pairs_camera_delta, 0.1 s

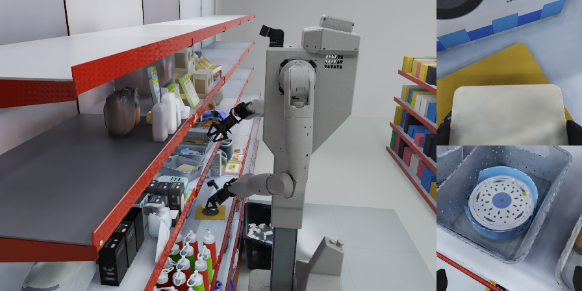R -33 -42 1971, -75 65 -5, -33 -32 89, 89. L -40 322 2123, -63 54 56, 49 -29 82, 81. Camera 1073, 0 -94 -34

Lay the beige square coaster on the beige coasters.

R: position x=+0 y=+0 z=+0 grip=+1 | L: position x=+16 y=-7 z=-26 rotation rx=-0.3 ry=-0.3 rz=+0.1 grip=-9
